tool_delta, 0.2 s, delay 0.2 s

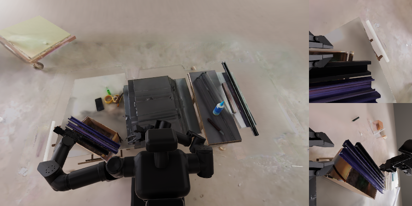R -181 1216 383, -83 53 -20, -19 7 98, 34. L -659 1275 403, -42 88 21, 45 1 89, 13. Camera 1265, 0 86 50, 100 0 0

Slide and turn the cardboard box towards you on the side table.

R500500500500500500499 L500500524500500500499
